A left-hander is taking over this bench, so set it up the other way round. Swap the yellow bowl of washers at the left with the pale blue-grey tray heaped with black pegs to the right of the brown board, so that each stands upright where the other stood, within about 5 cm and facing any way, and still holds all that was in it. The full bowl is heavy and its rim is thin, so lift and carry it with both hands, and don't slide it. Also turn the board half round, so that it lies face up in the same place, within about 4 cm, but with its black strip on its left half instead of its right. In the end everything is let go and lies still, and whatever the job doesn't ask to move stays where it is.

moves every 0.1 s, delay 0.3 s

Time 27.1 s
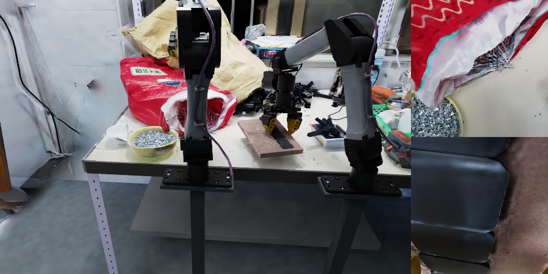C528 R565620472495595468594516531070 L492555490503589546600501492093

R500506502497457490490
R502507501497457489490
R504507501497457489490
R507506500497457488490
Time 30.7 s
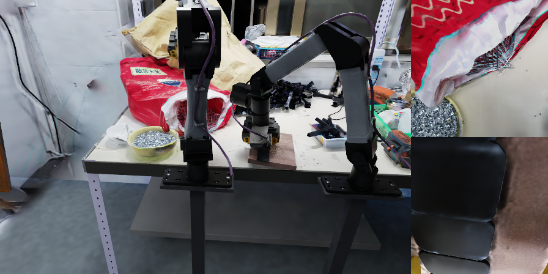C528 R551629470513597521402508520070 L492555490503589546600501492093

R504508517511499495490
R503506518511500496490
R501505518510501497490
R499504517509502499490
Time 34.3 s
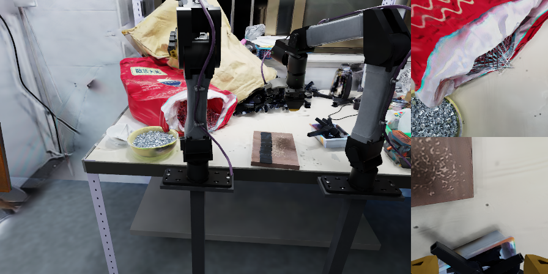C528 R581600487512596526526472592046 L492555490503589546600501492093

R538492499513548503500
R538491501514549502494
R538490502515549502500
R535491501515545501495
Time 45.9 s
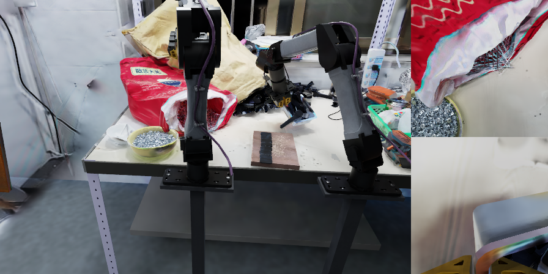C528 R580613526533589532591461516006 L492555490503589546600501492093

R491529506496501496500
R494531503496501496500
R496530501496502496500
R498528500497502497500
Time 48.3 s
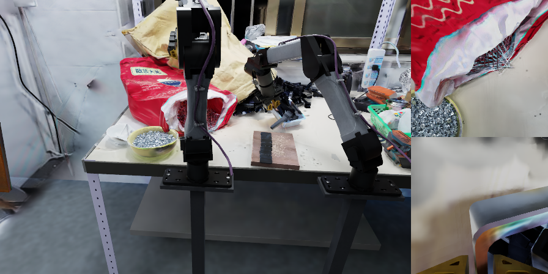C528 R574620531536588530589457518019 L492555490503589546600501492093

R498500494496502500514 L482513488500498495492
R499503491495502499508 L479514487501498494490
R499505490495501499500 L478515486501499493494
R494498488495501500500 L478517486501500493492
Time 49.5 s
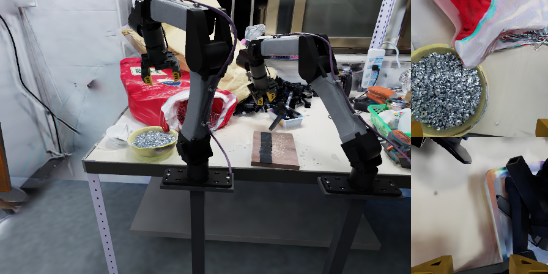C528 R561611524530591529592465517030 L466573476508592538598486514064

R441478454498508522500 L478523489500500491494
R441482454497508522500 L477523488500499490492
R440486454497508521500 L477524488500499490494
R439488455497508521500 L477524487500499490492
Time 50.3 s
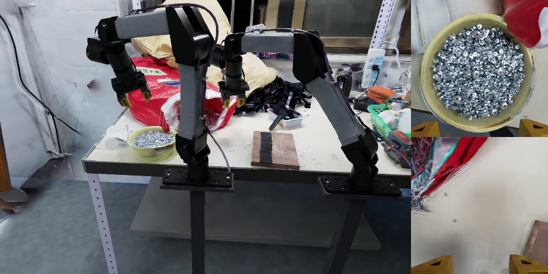C528 R523605497502597526599495510030 L446589466517593533593473526043

R433482462499508525500 L484508495503499495500
R431481463499508525500 L489504497503500496500
R430482464499507525500 L494502499503500496500
R434488467498507523505 L498499502503501496500
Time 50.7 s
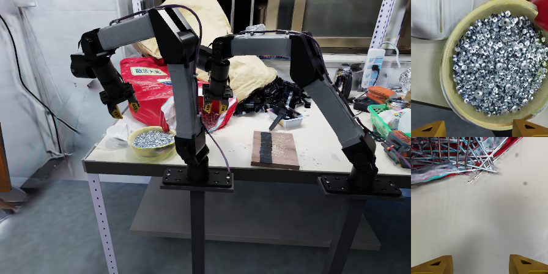C528 R505604484488596526599511505030 L439595462521592532590469531036

R440498470497506519505 L500498502503501497500
R454507479496505514500 L502497502503501497500
R464510485496504510500 L502497502503501497500
R477508493497503507500 L502497502503500497500
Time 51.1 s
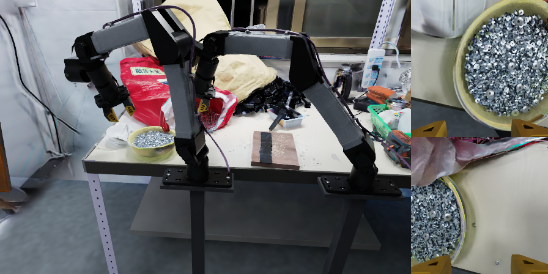C528 R486596472469590530595532501034 L437596461522592532590468531036

R483505498498502506500 L502497502503500496500
R487506498498501504500 L503498502503500496500
R488506498498500504500 L504499501502500496500
R489506498498500503500 L506499500501500497500
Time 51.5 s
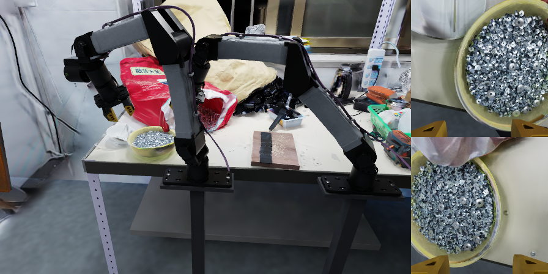C528 R480597469465589530593537498034 L436596461522592533590468530036

R489507498498500503500 L506499499
R490507498498499503500 L504500499
R493506497 L503500499
R496503497 L502500499
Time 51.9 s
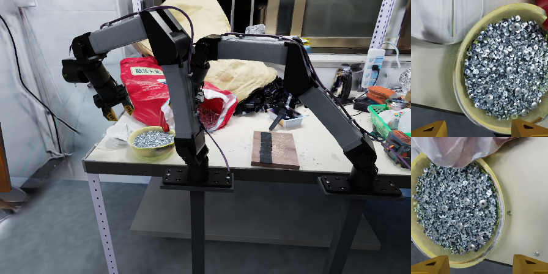C528 R479597469464588530592539497034 L436595462524591535589466529036

R499503498
R501504498
R503504499
R503504499
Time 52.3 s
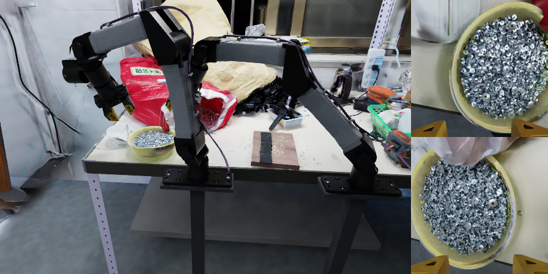C528 R477597469461587529591542497034 L437595462524591535589465529036

R502503500
R501500500
hold
hold
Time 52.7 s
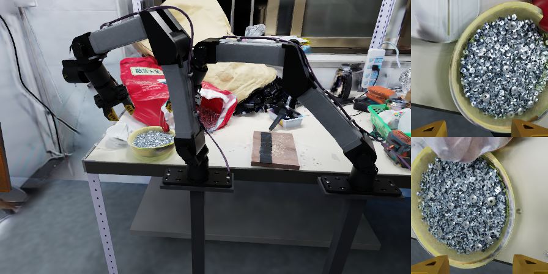C528 R477599469462588528591541497034 L437595462524591535589465529036

R501505501 L501506500
R501510503 L500511501
R501523506 L499524503
R500528510 L495534506
R499518510502500503500 L493530507
R495512512503500505500 L490531509501500503500
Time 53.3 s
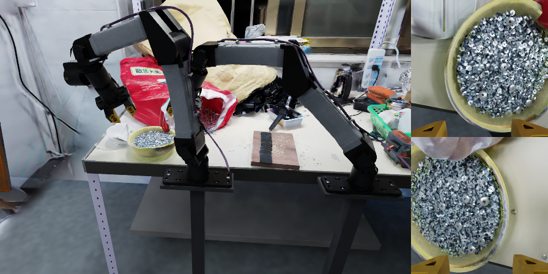C528 R478604468464589527592538496034 L439598461527590534588463530036

R492505515503500507500 L489531510501500504500
R494508516503500506500 L491533509
R497507514503500504500 L493528509
R496506512503500503500 L492523510
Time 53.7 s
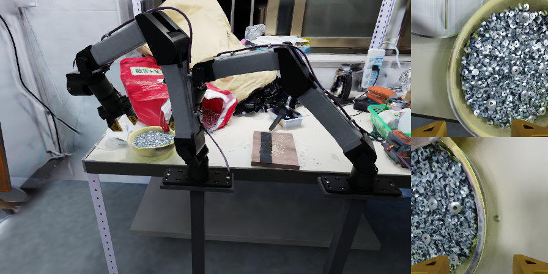C528 R478615468465590526593537496035 L438606461526590534588463530036

R496506510502499503500 L493520510
R497508509 L494519509
R499512508 L496517508
R499512509 L496516507
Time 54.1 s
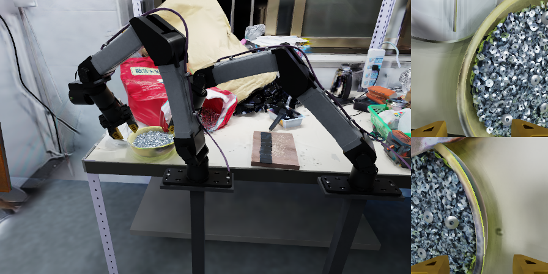C528 R477618470462589527591540496035 L438613462525590534588464530036

R499511509 L497514507
R500512508 L497515507
R501513507 L498515507
R501511507 L498513506
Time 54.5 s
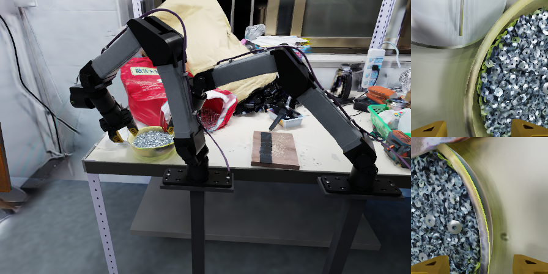C528 R476620470461588528591541496034 L437616462525591534589465530036

R501509507 L498511506
R501506507 L498508506
R502505507 L499508506
R502504507 L499508505
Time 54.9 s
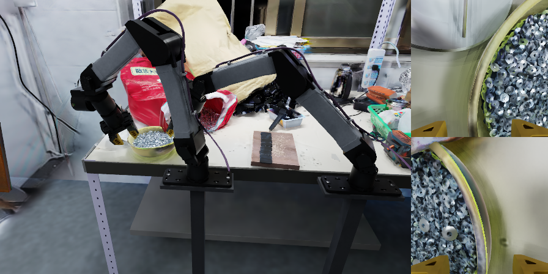C528 R476623471461588528591541496034 L437618463524591534589465530036

R502504507 L500507505
R502504506 L499506504
R502504504 L499503503
R501502501 L499502501
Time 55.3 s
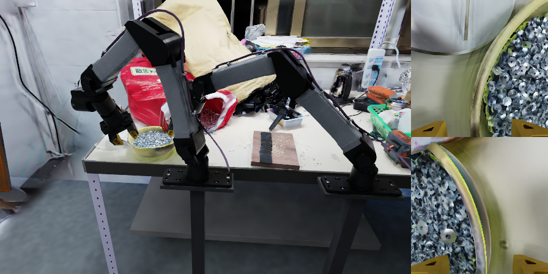C528 R476623471461588528591541497034 L437619463524591534589465529036

hold
hold
hold
hold
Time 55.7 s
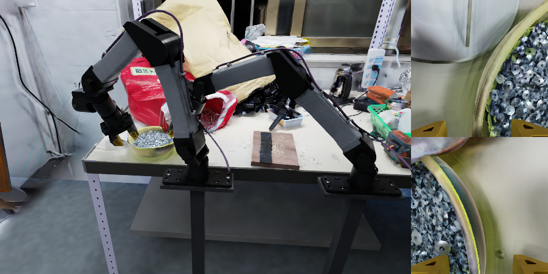C528 R476624473462588528591541497034 L437620464524591535589465530036

R499499499500500500491 L501499500500500499491
R498498499500500500491 L502499501500500499491
R497498499500500500484 L503499501500500499483
R496497499500500500489 L503498501500500500487
R496497500500500500488 L503498500500500500487
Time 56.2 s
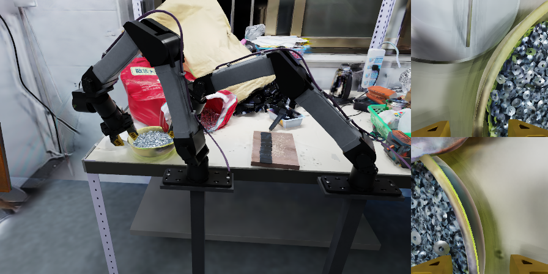C528 R476624473462588528591541497026 L437620464524591534589465530028

R499498500500501499493 L502498500500500500493
R501498500 L500497500
R502499499 L500497501
R502498500 L500497500
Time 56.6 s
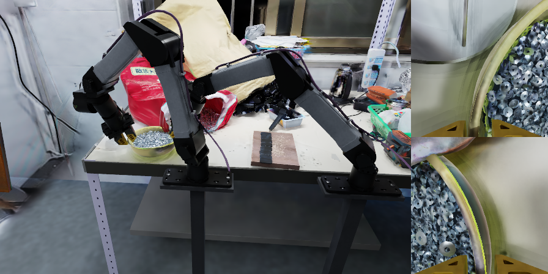C528 R475624473460587528591542497009 L438620464525591534589465530008

R502498500 L500497500
R503499501501501498495 L500497500500500500495
R503499501501501499495 L500497500500500500495
R503499502501501499492 L500497500500501500494
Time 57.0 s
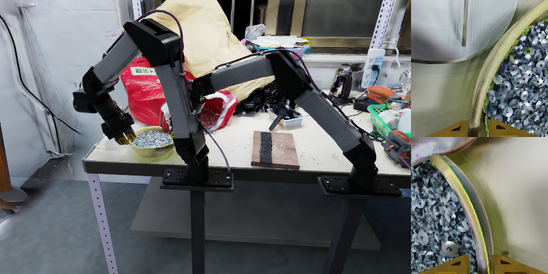C528 R475624473461588527591542497009 L438620464525591534589465530007

R501499501500501500495 L500497499501502501495
R501499501500501500495 L500497499501502501495
L500497499
R501490500 L500494499
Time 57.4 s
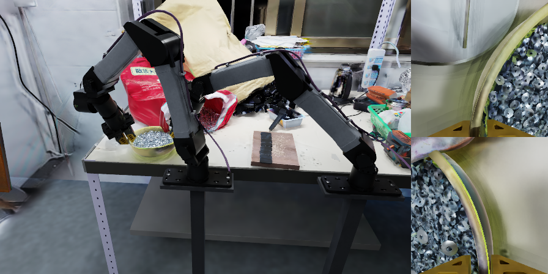C528 R475624472462588527591540498008 L438620465525591534588464532006

R501482501 L501491499
R501470498 L501485497
R500458499 L500478496
R498454495502502504493 L498473491
R494453492503502507494 L495469486502499503495
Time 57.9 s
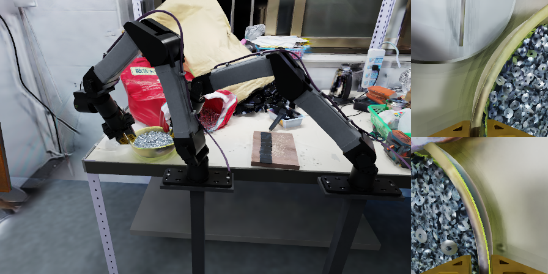C528 R477623470465590526593537498007 L439620464526591533588464530005

R493456492504502508494 L494472486503499504495
R495456495504501508494 L496475487503498502495
R498456501504501508494 L499478493503498501495
R500456506505502507494 L501481498503498499495
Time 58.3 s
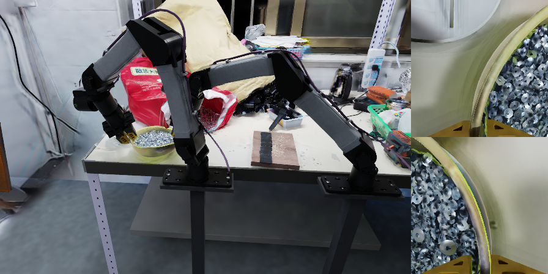C528 R477621465468592524594534497006 L439617460526591531589465529005

R500457508505502507494 L501482500503499499495
R500458508505502507494 L501482500503499500495
R499458509505501508494 L500482501503498500495
R499458509505501508494 L500482501503498500495
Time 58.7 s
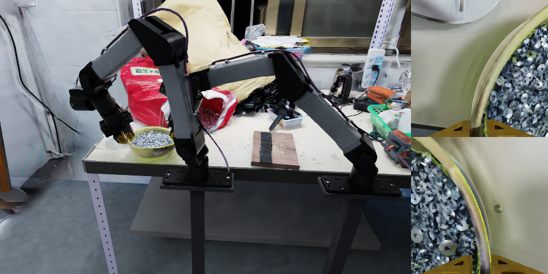C528 R477621464468592524594534497006 L439616458525592531589466529005

R499460509505501507494 L500485501503498500495
R498466509505501507495 L500491501503498499495
R497473508504501506495
R495479508503501506495 L496503501
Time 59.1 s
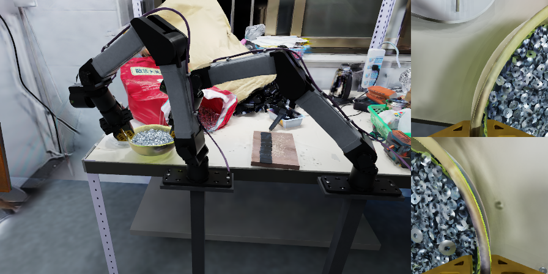C528 R477617463467591524594535497006 L439612458524592532590466529005

R494481507502501507495 L495505501
R493482507502501507494 L494505501
R493483507502501507494 L494505501
R492484507502501507494 L493506500
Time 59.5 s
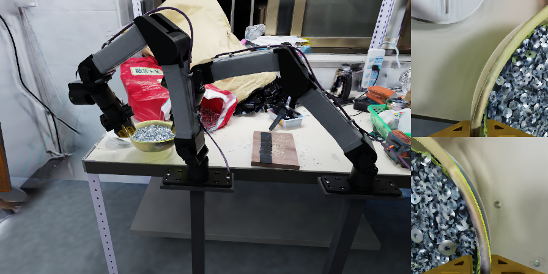C528 R478615464467591526594534498006 L440610458526590534589464529006

R492484507502501507494 L493506500
R492484507502501507494 L493506500
R492484507502501507494 L493506501
R494484506502501507494 L496505500
R497484505502501507494 L498505499
R505483504502501507494 L506503498
R512483503502501506494 L513503497499499503495
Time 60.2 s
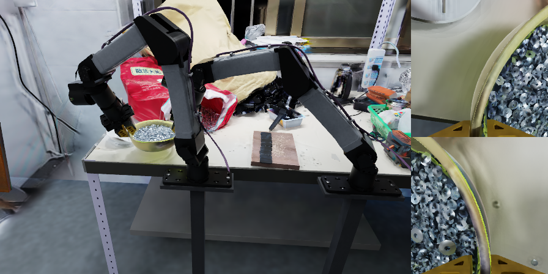C528 R479614464468591526594534498006 L441610458527590534588462529006

R524484503501501505494 L525503497499499503495
R531485505501501505494 L533503498499499503495
R536487508501501505494 L537504502499499504495
R536489510501501506494 L537505503499499504495
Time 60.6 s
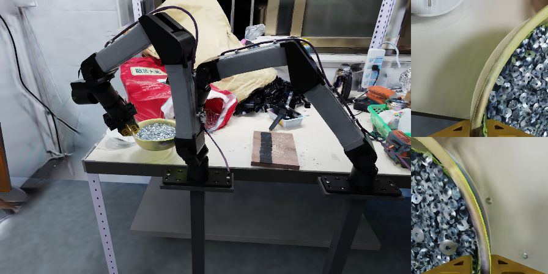C528 R484612462466590526593535498006 L446608457528590535588462528006

R528492510501501506494 L530506503498499504495
R527494511501501506494 L528508504498499504495
R528496512500501506494 L530509505498499504495
R530497512500501506494 L532511505498498504495
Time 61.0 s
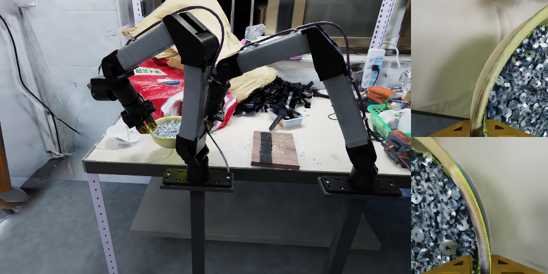C528 R499610463467590527594535498006 L461605457528589535588461528006

R532497513500500505494 L533510505498498503495
R532498513501500506494 L533510505499497504495
R531498513501500506494 L532510505499498504495
R532499513501500506494 L533511505499497503495
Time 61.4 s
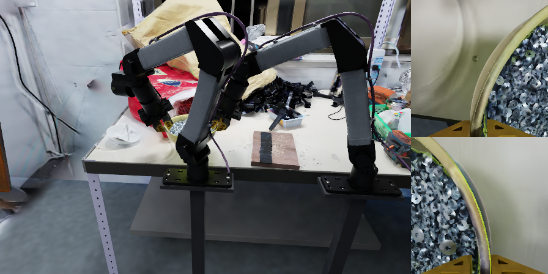C528 R512609464466590527594535498006 L474605458528589535588461528006

R532499513501500505494 L533511506498497503495
R532500514501500505494 L532511506498497503495
R532501513501500505494 L533511505498496504495
R531503513501499505494 L532512504498495504495
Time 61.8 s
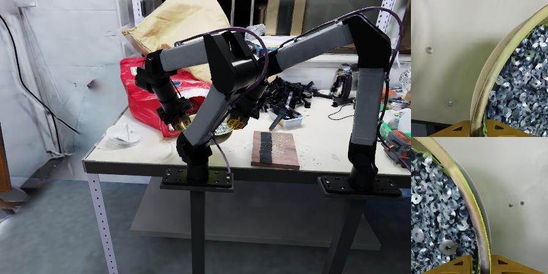C528 R527608465466590527593536499006 L489604459528589536588461528006

R531503513501499505494 L532513504498494504495
R531503514501498505494 L533512504498494504495
R532503515502498504494 L533512505498493504495
R533502515502498504494 L534512505498493504495
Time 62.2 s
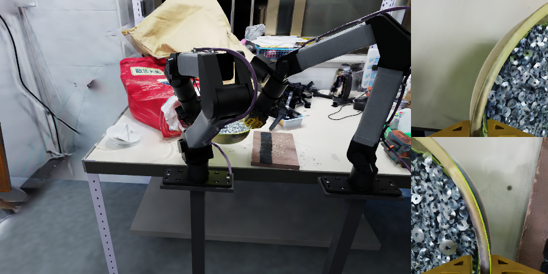C528 R541608465465590526593537498006 L503603459530588536588460527006

R533502514502498503494 L535512504498493503495
R534503514502497503494 L536512503498492503494
R534503514502497503494 L537512503498492503494
R535504514502498502494 L538511505499493503494
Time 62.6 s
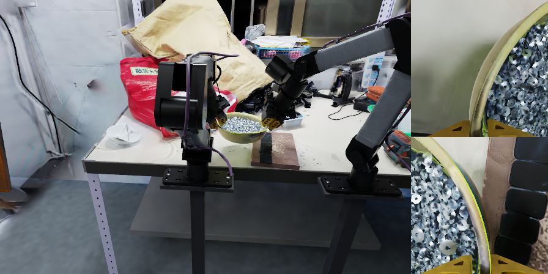C528 R555608467463589526592538498006 L517603461529588536588460527006

R535502516503497503494 L538508506499492503494
R533499519505497503494 L536506507500492503494
R532498522506496503494 L536506508501491504494
R532499523506495503494 L536506509501491503494
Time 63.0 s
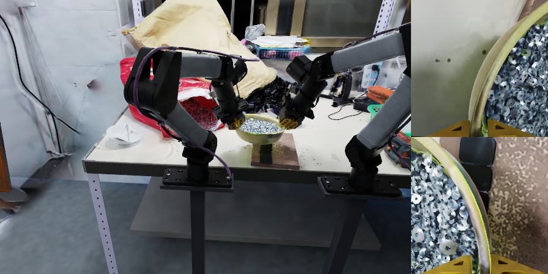C528 R570610466464590523592538497006 L532604461530589533587460528006

R532500524506495503494 L536507509501491503494
R532500526506494503494 L537507510502491503494
R532500528506494503494 L537507511502491503495
R531500530505493503494 L537507513502491502495
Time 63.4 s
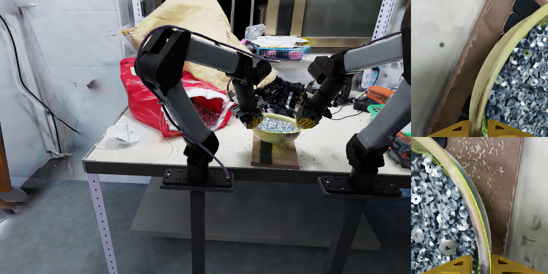C528 R584610469464590524592538496006 L546604463529590533587461529006

R531499534505492503494 L537506515502491502495
R531497537506491504494 L538505517503490501495
R532497538507491504494 L539504518504491501495
R533498538507491505494 L539505518505491501495
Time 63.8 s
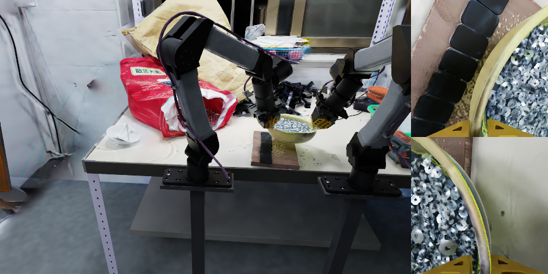C528 R598611471465591523593537495006 L560605465528591531588463531006

R532499538506491505494 L539506518505491502495
R532500538506491506494 L538506518505491502495
R531501538506491507495 L538507518505491502495
R530503536505492508495 L537509517505492503495
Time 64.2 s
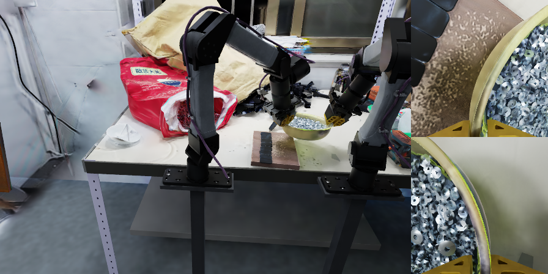C528 R612611476467592523594535497006 L574605470527591531587463533006

R526505534505492508495 L532510515505492503495
R525509534505493509495 L532513516505493504495
R525512535505493509495 L532516517505493504495
R516511531505494510495 L523515513504493504495
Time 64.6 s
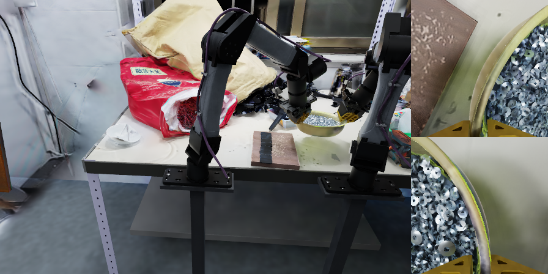C528 R626611483469592523595532499006 L588605475528591531585462535006

R512515529505494510495 L519520512505494504495
R509519528505494510495 L516523511505494504495
R507525528505494511495 L515530511505494504495
R504528526505495511495 L512533510505494504495
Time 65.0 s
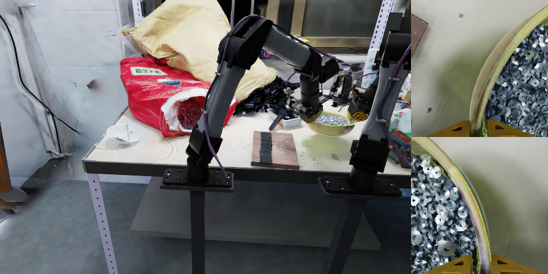C528 R635613487469592522595532501006 L597607480528591531585462536006

R498524523505496510495 L505528508505495504495
R495521521506496510495 L502526506506495504495
R493520520506497510495 L501525505506496504495
R493522520506497510495 L500527504506496504495
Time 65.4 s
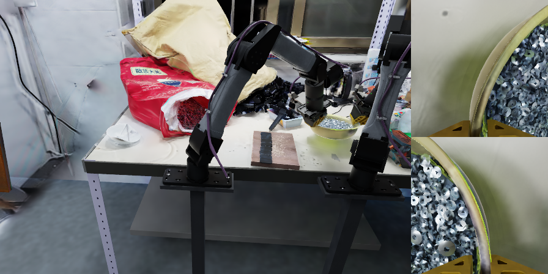C528 R639619490468592521595532502006 L602613482527591531585463538006

R491522519506497511495 L498526505506496504495
R490522518505497511495 L497527503506496504495
R489523517505497511495 L496527502506496504495
R488525516505497511495 L495529502505496504495
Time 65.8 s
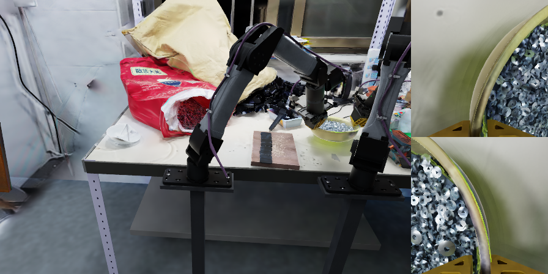C528 R641621491469593521595532503006 L603615482527591531584462538006

R487524515505498512495 L494527502505496505495
R487523515504498512495 L494526501505496505495
R487522515504498512495 L495525500505497505495
R487521515505498512495 L494524501505496505495
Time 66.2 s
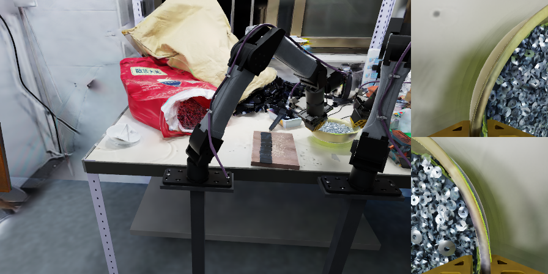C528 R641623491469593522595531504006 L603617483528591532584461538006

R487519514505498512495 L494523501505496505495
R487519514504498512495 L494522501505496505495
R487519514504498512495 L494522501505496505495
R487519514504498512495 L494522501505496505495
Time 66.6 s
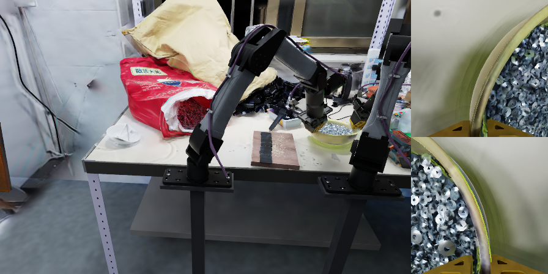C528 R641623491469593521595531504006 L604618483528591532584461538006

R487518514504498512495 L494522501505496505495
R487518514504498512495 L494522501505496505495
R486518513504499512495 L493520500504497505495
R485518511503499513495 L491518499503497506495
R484518508501500514495 L490516498501498506495
R483518507500500514495 L489515497500499507495
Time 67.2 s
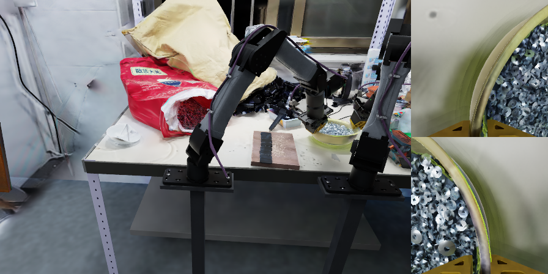C528 R642624493470592524595529507006 L605619483528589535583459538006

R483517506500501514495 L489515497500499507495
R483517505499501514495 L489515497500499507495
R483517505499501514495 L489514497499500506495
R483517505499501514495 L489514497499500507495
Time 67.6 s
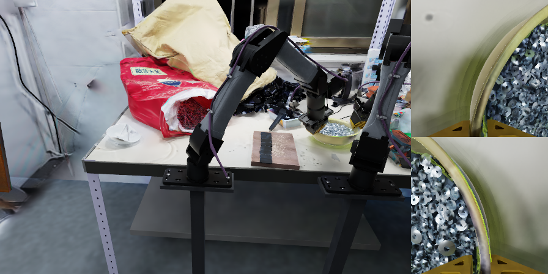C528 R642624494470592525595529508006 L605620484528589537582458538006

R489517502499501514514 L493514498499500507514
R496516499499501514500 L498513499499500506500
R496516499499501514505 L497512499499500506505
R489517497496499513494 L499505500500499504494
R489517497495498510508 L497504499500499504508
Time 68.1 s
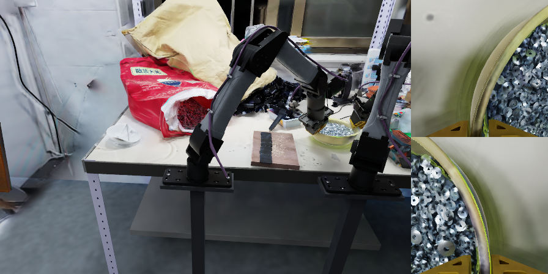C528 R644623495470591528595530507019 L604622483526589536583460539019

R491517497495497509511 L495504498500499504511
R489515496494497509506 L496499498500500503506
R486515493493496510500 L498495498
R488507492493496510500 L497486496
